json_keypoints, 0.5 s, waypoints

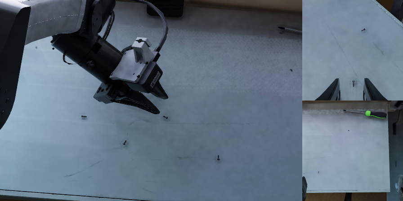R 273 -273 318, 46 1 -89, 1 -100 -1, 98. L 302 -3 52, -31 -79 -52, -92 39 -5, 28. Camera 2 0 718, 41 1 -91, 8 -100 3
{"right": {"points": [217.5, -274.0, 424.8, 272.1, -213.5, 318.7, 272.9, -331.7, 317.6]}, "left": {"points": [339.7, 92.4, 115.3, 280.3, 6.8, 51.2, 324.0, -12.0, 53.5]}}

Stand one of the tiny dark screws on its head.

{"left": {"points": [334.8, 86.1, 89.9, 272.0, -1.7, 32.3, 316.0, -20.2, 32.2]}}
